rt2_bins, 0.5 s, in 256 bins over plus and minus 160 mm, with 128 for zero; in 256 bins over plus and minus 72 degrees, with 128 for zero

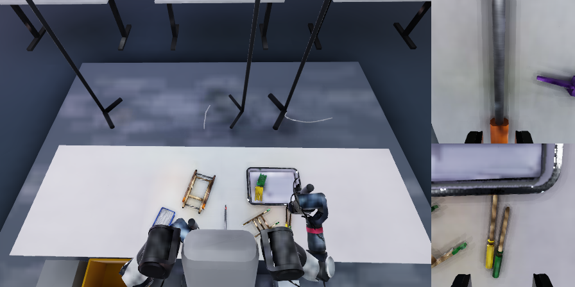R 238 -416 164, 10 -4 -99, -3 -100 4, 45. L 89 149 57, -1 -8 -100, 100 -4 0, 21. Camera -103 4 1400, 53 2 -85, 2 -100 -1

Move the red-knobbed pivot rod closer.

0 128 128 128 128 128 128 0 132 108 126 123 129 118 131
